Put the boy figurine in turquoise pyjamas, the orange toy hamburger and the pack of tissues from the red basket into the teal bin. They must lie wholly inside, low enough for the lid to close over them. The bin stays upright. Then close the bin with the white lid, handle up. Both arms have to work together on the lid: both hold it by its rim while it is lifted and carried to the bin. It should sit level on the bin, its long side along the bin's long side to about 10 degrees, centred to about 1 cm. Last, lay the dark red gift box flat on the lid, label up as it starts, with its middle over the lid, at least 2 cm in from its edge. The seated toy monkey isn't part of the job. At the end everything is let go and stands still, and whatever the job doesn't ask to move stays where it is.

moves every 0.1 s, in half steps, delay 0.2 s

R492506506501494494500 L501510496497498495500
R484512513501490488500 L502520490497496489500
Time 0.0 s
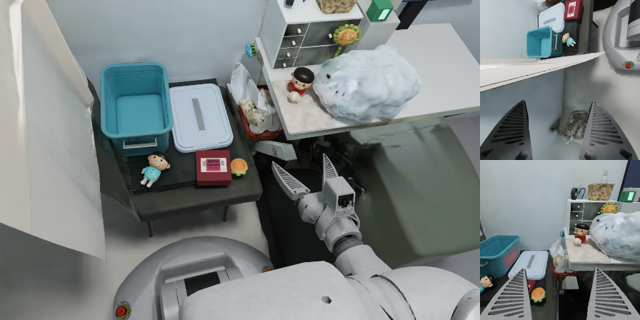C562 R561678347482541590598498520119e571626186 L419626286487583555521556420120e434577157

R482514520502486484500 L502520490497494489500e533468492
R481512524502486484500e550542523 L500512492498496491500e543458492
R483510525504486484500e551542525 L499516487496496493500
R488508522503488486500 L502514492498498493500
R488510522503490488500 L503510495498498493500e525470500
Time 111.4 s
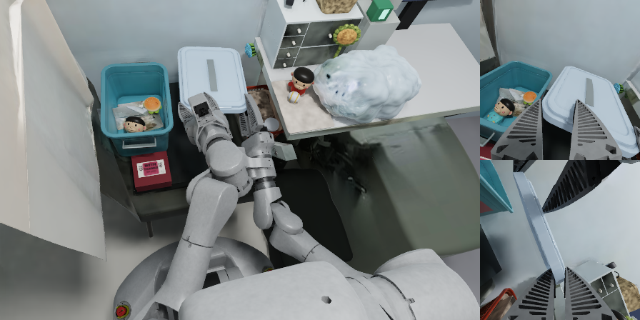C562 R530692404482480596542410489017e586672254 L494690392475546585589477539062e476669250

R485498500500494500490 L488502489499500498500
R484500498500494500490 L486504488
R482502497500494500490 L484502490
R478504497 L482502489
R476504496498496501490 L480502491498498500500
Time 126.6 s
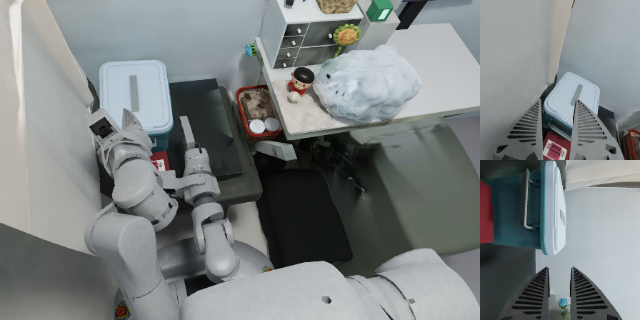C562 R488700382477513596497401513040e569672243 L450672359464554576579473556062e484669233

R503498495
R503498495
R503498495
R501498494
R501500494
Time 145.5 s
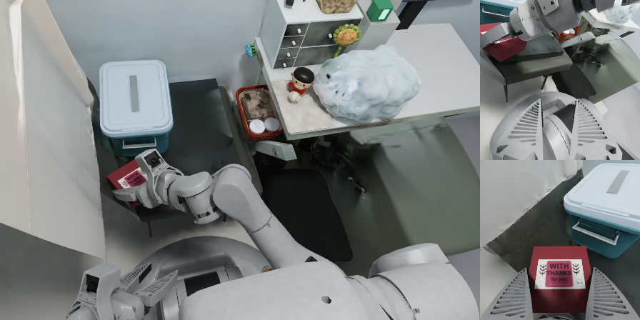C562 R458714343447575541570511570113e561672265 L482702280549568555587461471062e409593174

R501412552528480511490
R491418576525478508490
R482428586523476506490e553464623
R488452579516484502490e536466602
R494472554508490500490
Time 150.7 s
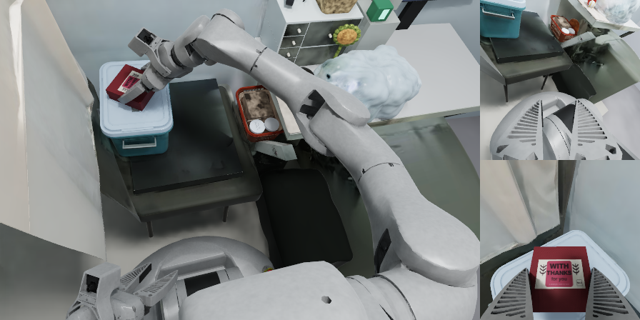C562 R450696407446580524538499592111e556629331 L482702280549568555587461471062e409593174

hold
hold
R500500500500500500514
R500500500500500500509
R500500500500500500507
hold
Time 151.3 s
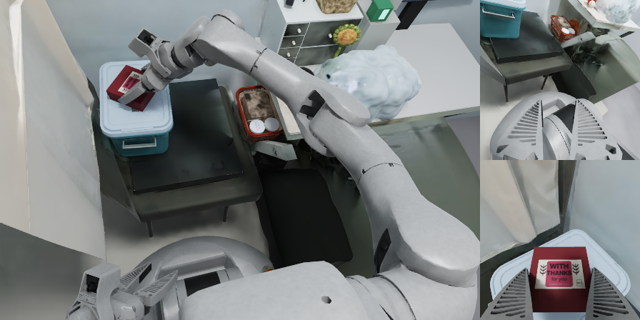C562 R450697407446580524538499592117e556629331 L482702280549568555587461471062e409593174

hold
hold
R509486496
R520472493
R534452488
R543440484
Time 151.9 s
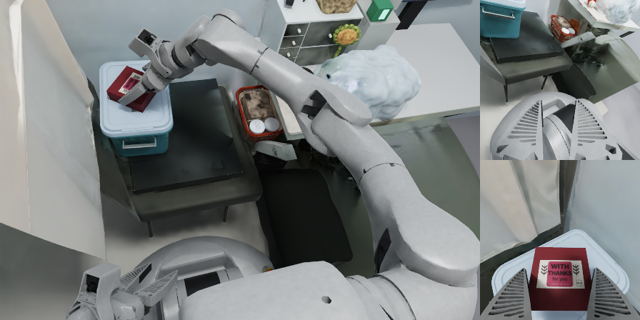C562 R451694407446581524538498593118e558628331 L482702280549568555587461471062e409593174

R552434482
R554434481
R534460490
R513488497
hold
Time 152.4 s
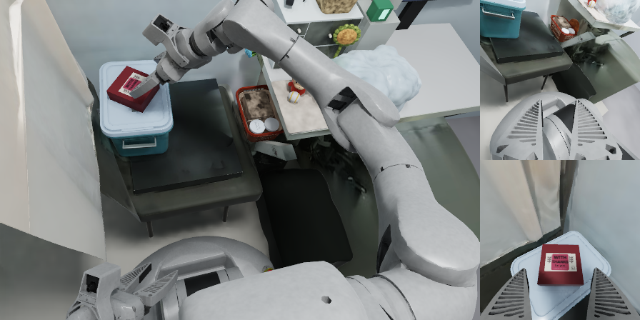C562 R462680403446580524538498592118e567627333 L482702280549568555587461471062e409593174

R500496498
hold
R499496498
hold
hold
hold
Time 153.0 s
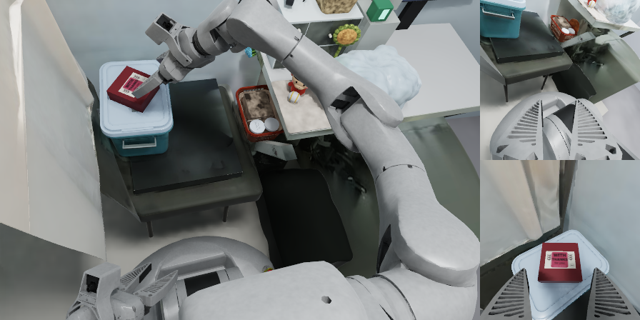C562 R462680402446581524538499592118e568626333 L482702280549568555587461471062e409593174

hold
hold
hold
hold
hold
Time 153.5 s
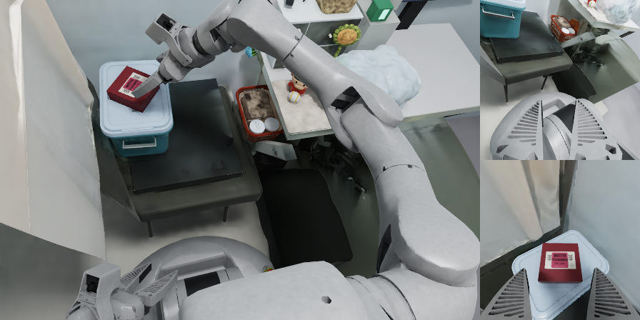C562 R462680402446581524538499592118e568626333 L482702280549568555587461471062e409593174

hold
hold
hold
hold
hold
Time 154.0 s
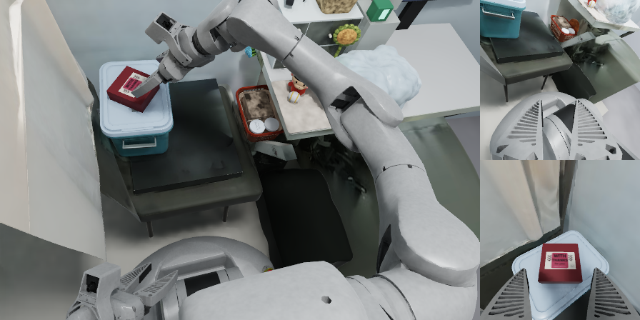C562 R462680402446581524538499592118e568626334 L482702280549568555587461471062e409593174

hold
hold
hold
hold
hold
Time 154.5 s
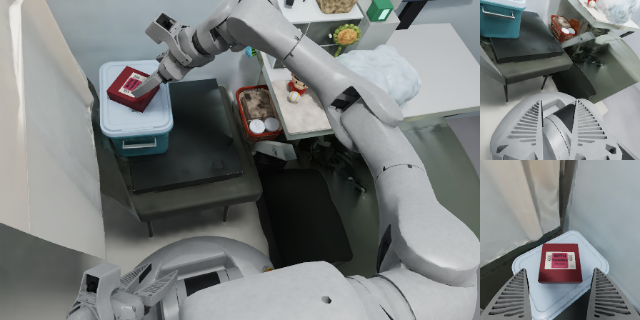C562 R462680402446581524538499592118e568626334 L482702280549568555587461471062e409593174

done
